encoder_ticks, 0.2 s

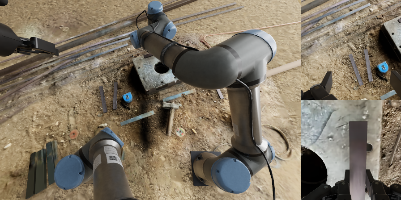R joints -59 -137 -66 -68 90 -82, 732 -20 107, 0 -1 -100, 92 38 0, 25. L joints -46 -53 -110 -86 70 40, 371 349 497, 49 0 -87, -1 -100 -1, 87. Camera 77 -7 820, 37 1 -93, 2 -100 -1
1376,488,1300,1279,3069,1111,25,1525,1448,800,1073,2847,2506,87

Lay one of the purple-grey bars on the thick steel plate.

1377,486,1299,1281,3069,1111,0,1525,1448,800,1073,2847,2506,87
